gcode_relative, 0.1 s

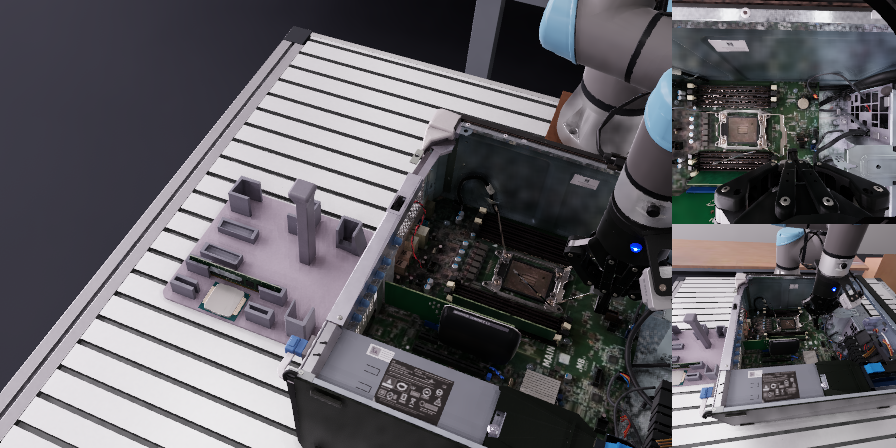R 356 57 80, 0 0 -100, 0 100 0, 0. Camera 950 -21 828, -58 -27 -77, -41 91 0

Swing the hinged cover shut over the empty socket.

G91 G1 X0.1 Y-4.7 Z3.1
